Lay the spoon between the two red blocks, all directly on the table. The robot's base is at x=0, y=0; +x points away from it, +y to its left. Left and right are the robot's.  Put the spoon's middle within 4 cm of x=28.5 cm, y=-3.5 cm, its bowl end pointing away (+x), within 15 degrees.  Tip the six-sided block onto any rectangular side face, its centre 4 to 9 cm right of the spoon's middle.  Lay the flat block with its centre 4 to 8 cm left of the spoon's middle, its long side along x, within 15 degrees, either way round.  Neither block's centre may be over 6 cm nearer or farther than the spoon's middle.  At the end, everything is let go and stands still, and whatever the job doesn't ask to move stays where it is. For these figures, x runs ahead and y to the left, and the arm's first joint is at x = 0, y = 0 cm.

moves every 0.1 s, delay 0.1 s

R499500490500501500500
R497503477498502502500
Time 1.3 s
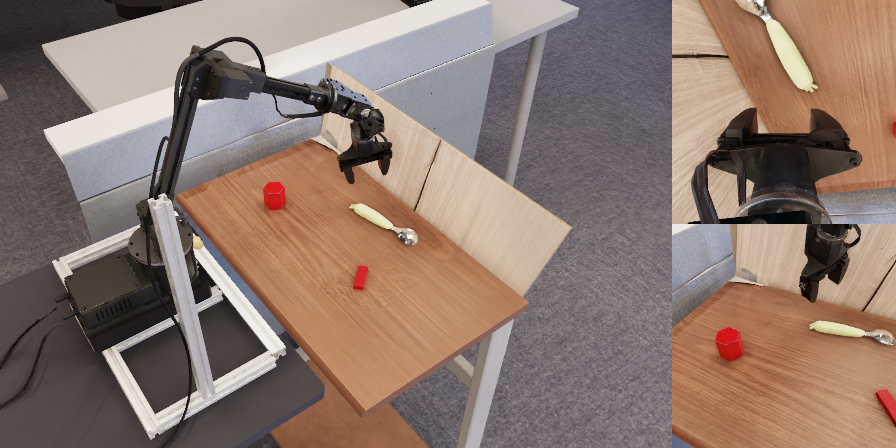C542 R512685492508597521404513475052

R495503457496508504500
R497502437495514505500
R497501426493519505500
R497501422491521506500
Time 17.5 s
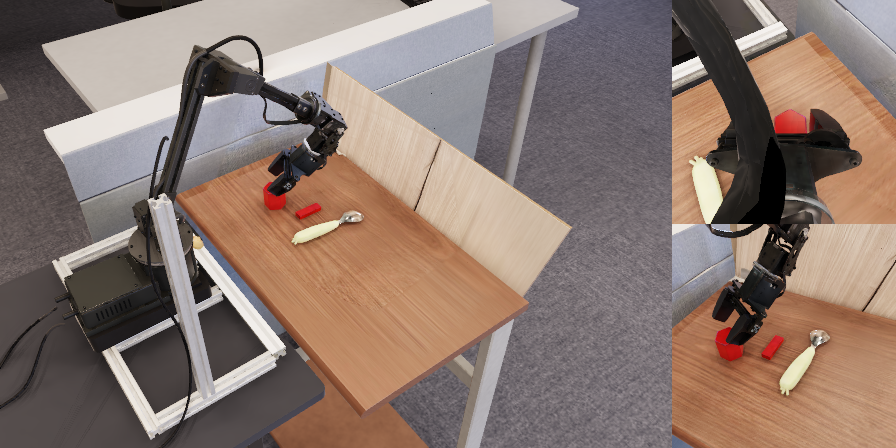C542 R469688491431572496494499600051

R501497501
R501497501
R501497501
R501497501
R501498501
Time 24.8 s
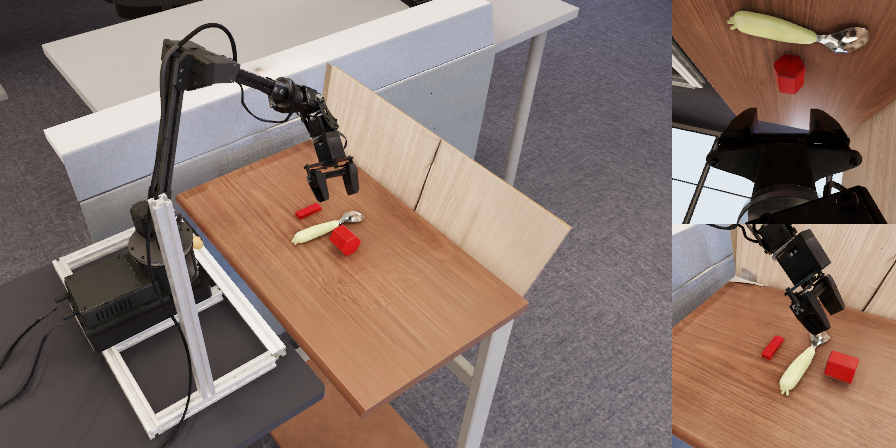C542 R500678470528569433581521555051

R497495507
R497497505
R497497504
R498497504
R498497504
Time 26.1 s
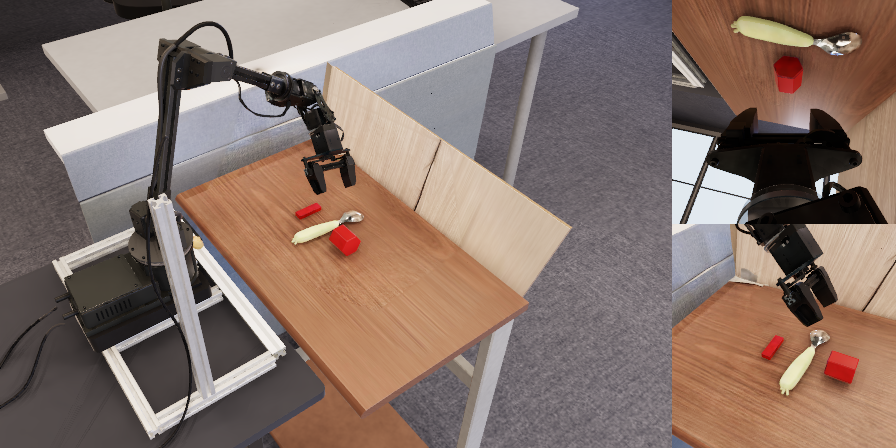C542 R499677471529569434580520556051

hold
hold
hold
hold
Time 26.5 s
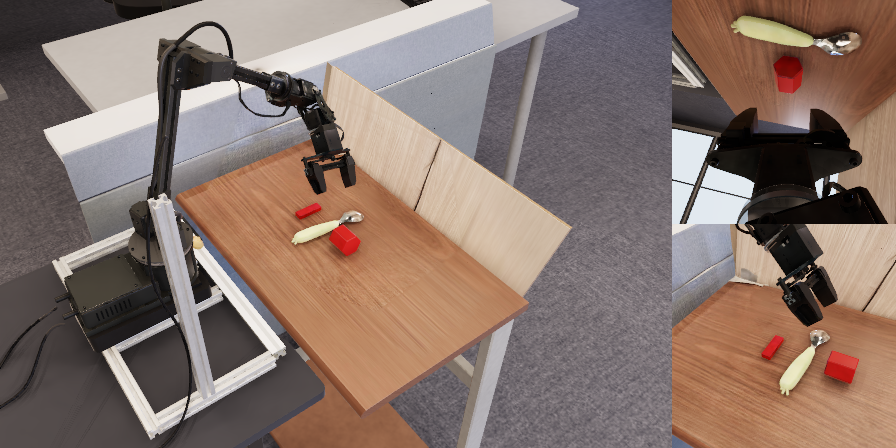C542 R499677471529569434580520556051

hold
hold
hold
hold
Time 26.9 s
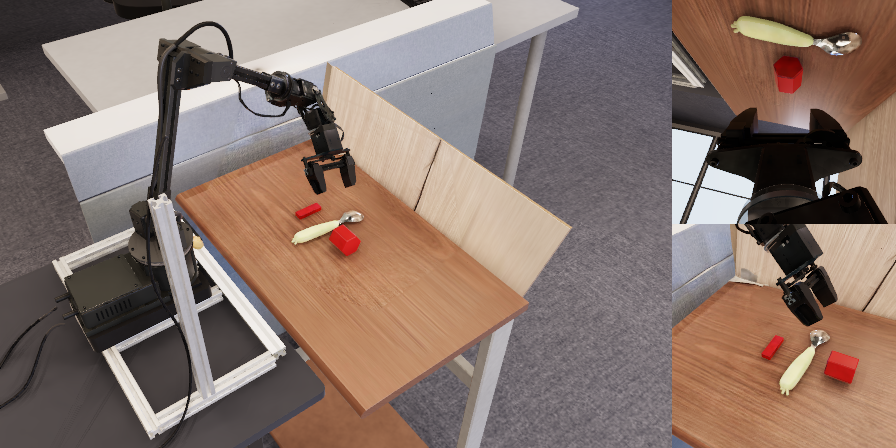C542 R499677471529569434580520556051

done
